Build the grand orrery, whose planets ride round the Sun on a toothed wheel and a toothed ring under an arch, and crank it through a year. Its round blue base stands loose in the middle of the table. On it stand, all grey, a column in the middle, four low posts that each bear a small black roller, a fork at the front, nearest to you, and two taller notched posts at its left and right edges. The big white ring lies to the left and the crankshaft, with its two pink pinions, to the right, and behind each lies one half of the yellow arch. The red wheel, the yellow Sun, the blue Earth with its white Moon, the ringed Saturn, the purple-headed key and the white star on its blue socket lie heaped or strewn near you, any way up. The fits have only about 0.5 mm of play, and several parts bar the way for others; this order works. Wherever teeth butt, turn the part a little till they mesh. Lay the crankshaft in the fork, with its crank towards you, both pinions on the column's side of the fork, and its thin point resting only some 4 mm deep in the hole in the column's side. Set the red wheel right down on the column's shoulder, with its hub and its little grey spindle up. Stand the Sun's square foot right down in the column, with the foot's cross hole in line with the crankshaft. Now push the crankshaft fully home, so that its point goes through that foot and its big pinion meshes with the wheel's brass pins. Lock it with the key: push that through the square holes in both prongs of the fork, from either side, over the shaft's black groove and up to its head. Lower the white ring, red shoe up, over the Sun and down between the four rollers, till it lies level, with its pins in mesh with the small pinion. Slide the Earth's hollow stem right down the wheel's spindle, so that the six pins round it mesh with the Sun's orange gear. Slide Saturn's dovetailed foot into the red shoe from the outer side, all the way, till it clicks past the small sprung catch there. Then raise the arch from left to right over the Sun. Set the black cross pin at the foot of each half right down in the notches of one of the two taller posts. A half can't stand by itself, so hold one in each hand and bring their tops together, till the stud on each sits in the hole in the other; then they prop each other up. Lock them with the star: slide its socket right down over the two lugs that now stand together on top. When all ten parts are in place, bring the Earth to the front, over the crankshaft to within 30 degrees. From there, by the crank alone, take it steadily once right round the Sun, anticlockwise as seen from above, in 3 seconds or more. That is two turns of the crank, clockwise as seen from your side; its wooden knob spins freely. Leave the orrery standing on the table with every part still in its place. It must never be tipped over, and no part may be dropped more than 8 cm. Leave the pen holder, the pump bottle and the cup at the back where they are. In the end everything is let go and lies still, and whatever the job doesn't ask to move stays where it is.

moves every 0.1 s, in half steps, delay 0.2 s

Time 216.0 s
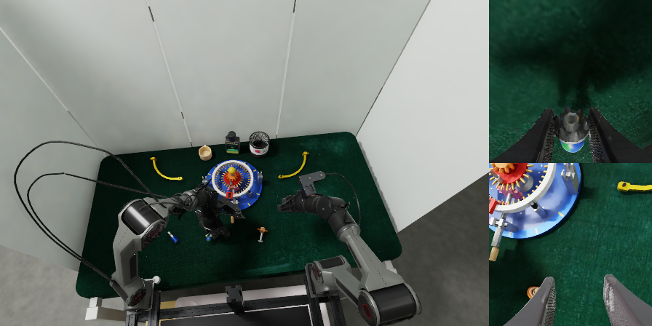C558 R538721345461580545591526533037 L470758327500597477580487441025

R416482439450524553500 L524462502479424488490
R416482439447522549500 L522466498475424489490
R418482439441522546500 L520468498473424489490
R422484442440520540500 L520470498471426489490
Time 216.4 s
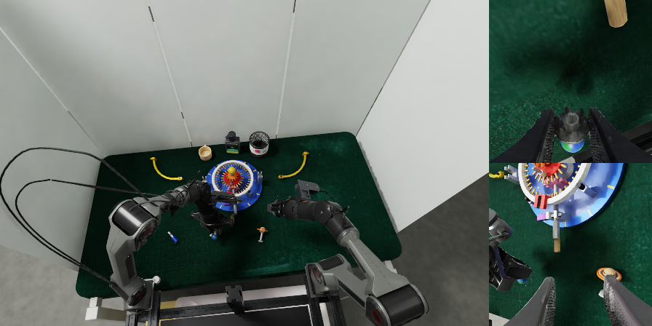C558 R525718335443575534581558509037 L475752327516595472595477479025

R425484446438518536500 L522470500469426489490
R433500465455512524500 L524468502469428491490
R439512484476506514500 L524468504467428491490
R460510498493502507500 L524468504465430490490
